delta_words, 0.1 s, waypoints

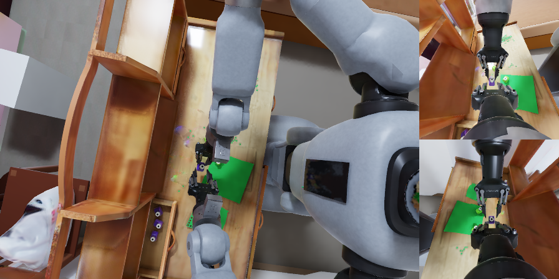R -26 903 -43, -27 86 -43, -96 -21 18, 23. L -27 896 -65, -8 83 56, 96 21 -17, 40. Camera 992, 0 100 4, 100 0 0

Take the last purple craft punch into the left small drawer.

R away 1 tipaway 0 close 12 L left 2 down 3 away 1 tipaway 0 close 28
